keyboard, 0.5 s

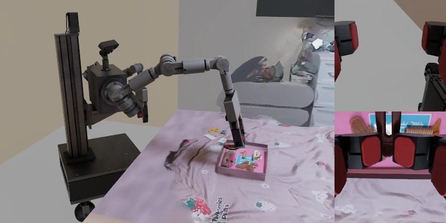R 394 764 1561, 27 96 -6, 30 -2 95, 2. L -212 1019 2615, 2 100 -1, 38 -1 -92, 106. Base. Head -52 38. Camera 859, 0 34 94, 100 0 0

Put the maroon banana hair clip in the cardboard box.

R> d6 f1 e1 l1 x2
